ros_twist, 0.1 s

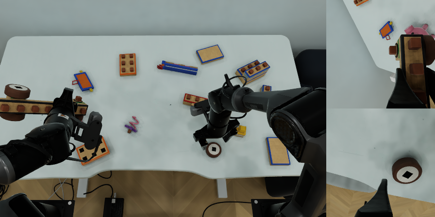R 228 -166 63, -24 -7 -97, 34 -94 -2, 72. L 264 255 241, 64 20 -74, -76 32 -57, 31. Camera -3 6 854, 40 -1 -92, 0 -100 1

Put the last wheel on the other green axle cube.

right_twist: {linear: {x: 0.000, y: 0.000, z: 0.000}, angular: {x: 0.00, y: 0.00, z: 0.00}}
right_gripper: {position: 0.073}
left_twist: {linear: {x: 0.002, y: 0.003, z: 0.002}, angular: {x: 0.00, y: 0.00, z: 0.00}}
left_gripper: {position: 0.000}
